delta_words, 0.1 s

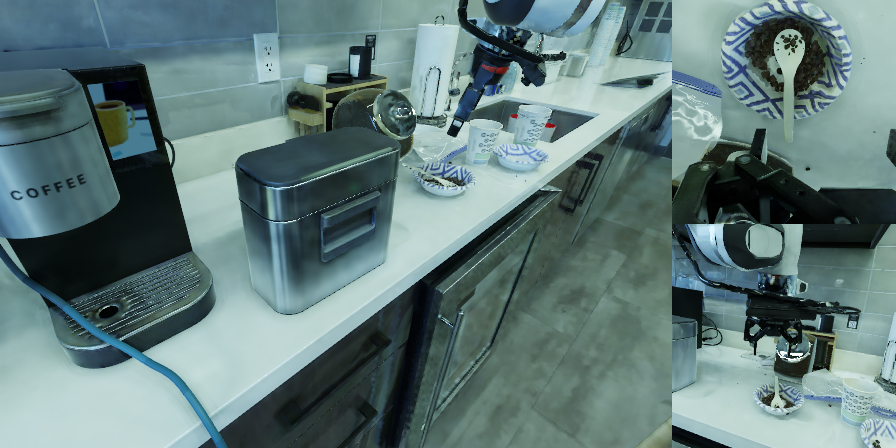R 265 239 762, -23 96 16, -43 4 -90, 88. Camera 401, 1 54 84, 100 -2 0

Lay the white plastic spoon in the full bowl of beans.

done
